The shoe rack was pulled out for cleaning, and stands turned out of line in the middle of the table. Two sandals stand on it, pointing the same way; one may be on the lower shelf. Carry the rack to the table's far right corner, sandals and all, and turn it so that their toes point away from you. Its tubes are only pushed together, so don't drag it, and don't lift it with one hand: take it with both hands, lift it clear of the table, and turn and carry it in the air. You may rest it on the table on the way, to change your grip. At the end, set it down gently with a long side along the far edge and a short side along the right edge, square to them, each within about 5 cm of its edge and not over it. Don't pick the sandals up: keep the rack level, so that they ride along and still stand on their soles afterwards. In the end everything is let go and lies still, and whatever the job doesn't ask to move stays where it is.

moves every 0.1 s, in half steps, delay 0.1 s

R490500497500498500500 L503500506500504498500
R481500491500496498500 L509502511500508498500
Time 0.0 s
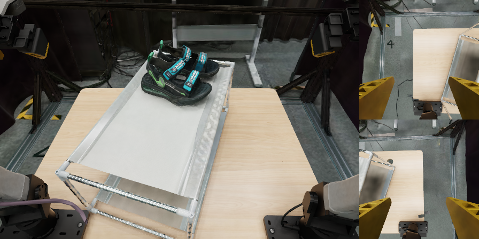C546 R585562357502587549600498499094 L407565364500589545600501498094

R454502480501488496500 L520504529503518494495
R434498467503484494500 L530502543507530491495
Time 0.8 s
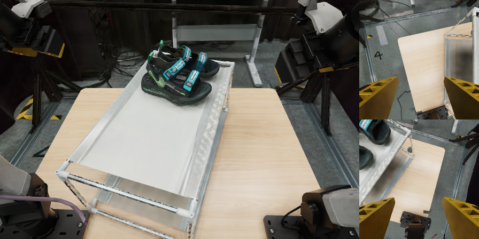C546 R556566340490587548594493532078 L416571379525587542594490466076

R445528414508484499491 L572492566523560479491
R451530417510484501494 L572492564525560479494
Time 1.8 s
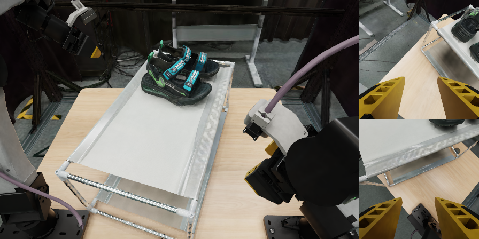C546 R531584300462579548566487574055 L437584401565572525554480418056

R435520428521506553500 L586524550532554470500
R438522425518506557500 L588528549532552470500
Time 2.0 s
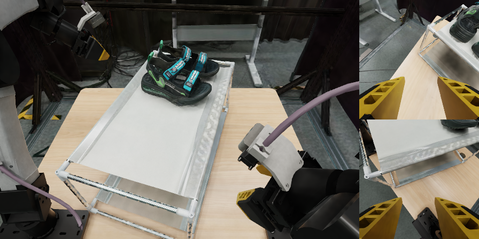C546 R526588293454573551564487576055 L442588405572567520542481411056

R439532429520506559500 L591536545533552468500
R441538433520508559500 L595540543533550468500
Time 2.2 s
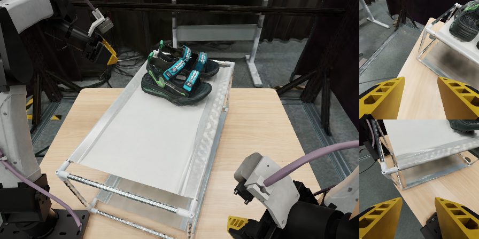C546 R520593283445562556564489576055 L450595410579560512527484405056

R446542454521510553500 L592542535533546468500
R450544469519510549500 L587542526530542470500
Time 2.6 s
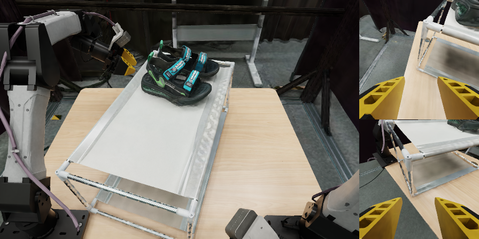C546 R513603277438546564569491572055 L460606414585552501508490401056

R480496497505502525500 L533488509519516482500
R486490498503500519500 L524478505514510486500
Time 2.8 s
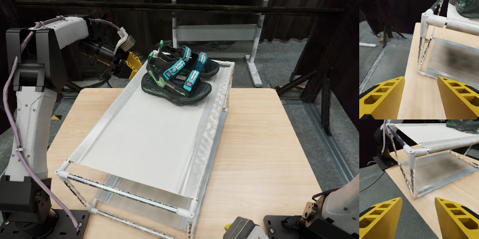C546 R512605277437541566570493571055 L463608415587549498502493400056

R490486501502500514500 L517478506512506488500
R492488501503498510500 L516482504510506489500
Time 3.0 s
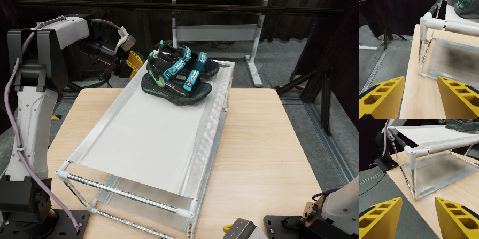C546 R511605277436539567571495571055 L464607415588548498501495400056

R492490499501498508500 L516484502505504491500
R494490499501498508500 L516484502505504491500
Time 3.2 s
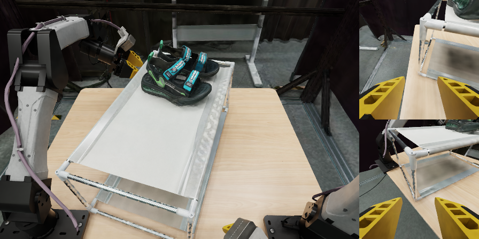C546 R511605277436538566571495571055 L464607415588548498500496400056

R496490499501498506500 L514486502505504493500
R496494499 L510490503505502495500
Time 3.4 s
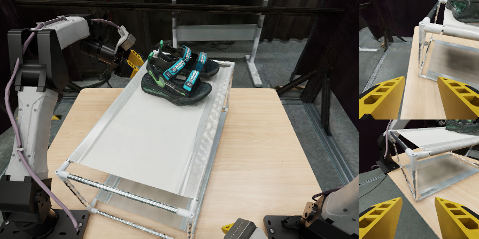C546 R510604277435537566570496571055 L465606415589546498499497400056

R498496502 L504496503
hold
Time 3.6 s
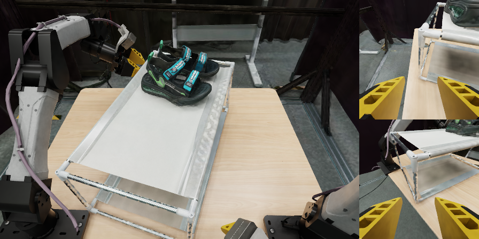C546 R510604277434536566570496571055 L466605415589545498499499400056

hold
hold
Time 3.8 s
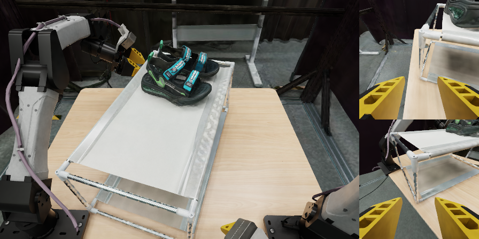C546 R510604277434535566570497571055 L466605416590544498498499400056

hold
hold
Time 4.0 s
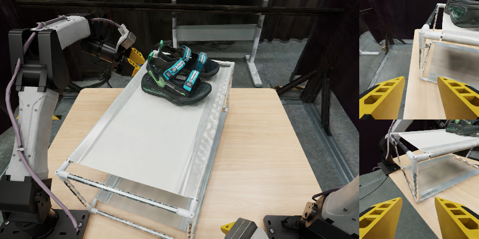C546 R510604277434536566570497571055 L466605416590544498498499400056

L500504498
L500504498
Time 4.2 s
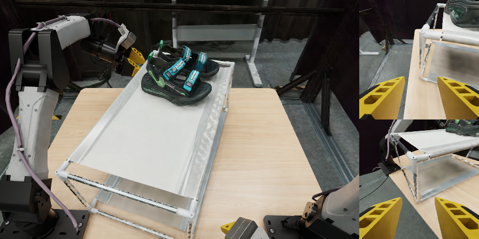C546 R510604277434536566570497571055 L466605416590544499498500400056

L499504496
L499502496
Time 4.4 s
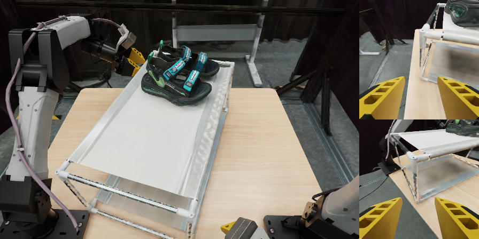C546 R510604277434536566570497572055 L466605416590544499498500400056

hold
hold
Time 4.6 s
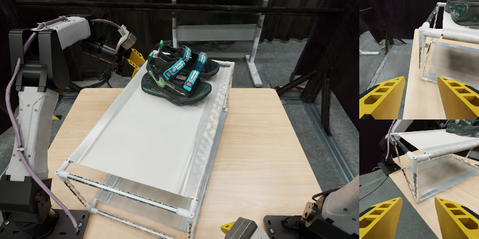C546 R510604277434536566570497572055 L466606416590544498498499400056

hold
hold
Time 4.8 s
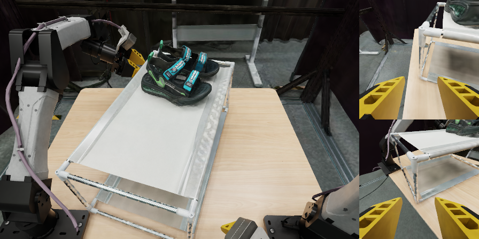C546 R510604277434536566570497572055 L466606415590544498499498400056

L500496500
L500496500
L500496500
R496500501 L504496501
R492502503 L508498501
R482502512502502498492 L520500501502502500492
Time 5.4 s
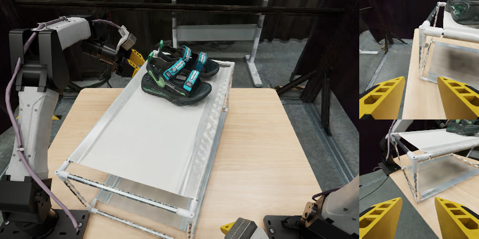C546 R510604276433536565570499572055 L466606416590544498499498400056

R473502520505502497492 L531502498500502500492
R468502526507502495492 L539504497500502500492
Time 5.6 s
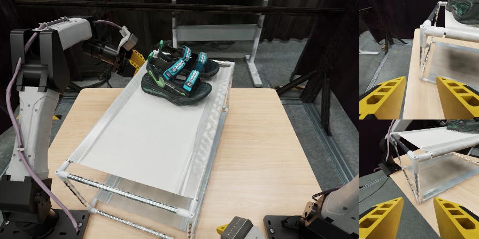C546 R508605277434537565571501571050 L467607416590544498498499400050

R470500530511498493495 L541506496498502500495
R481498524515496492500 L527498496
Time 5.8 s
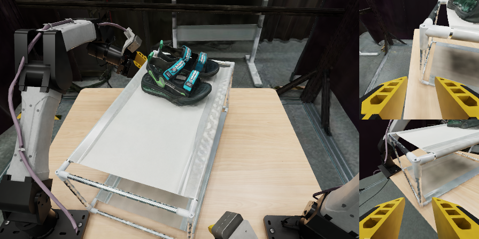C546 R505605278434537565572505569045 L471608416590544497497499400045

R487498522518496488500 L522492499498500502495
R485500520513498492500 L520492501
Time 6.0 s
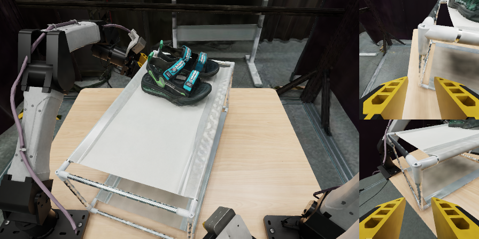C546 R503606280434537566571503570043 L474609415590544496497498400043

R485500522511498493500 L522494503
R489498519509498493500 L518494500
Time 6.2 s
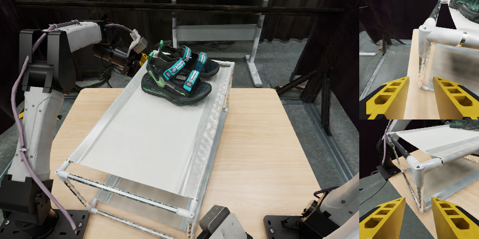C546 R501606282434537566571502570043 L476609416590544496497498400040

R492498517509498491493 L514496498
R490502515507500493493 L514494500
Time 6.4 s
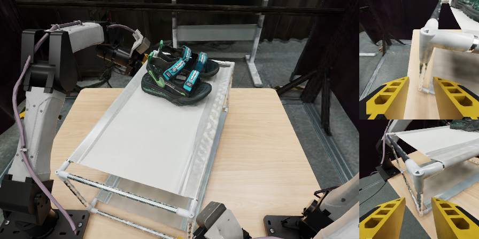C546 R501606283434536566571501570042 L477610415590544496496498400040

R490504515507500495500 L516492500
R494504511505500495500 L512490498
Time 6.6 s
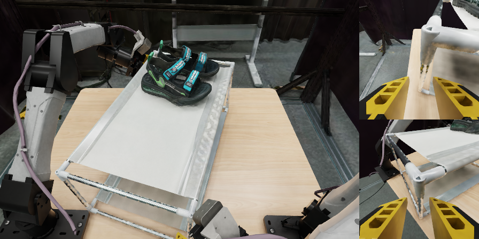C546 R499606284435536567571500570037 L478611416590544496497498400040

R497504510505498495500 L508488497
R495502507 L506484501
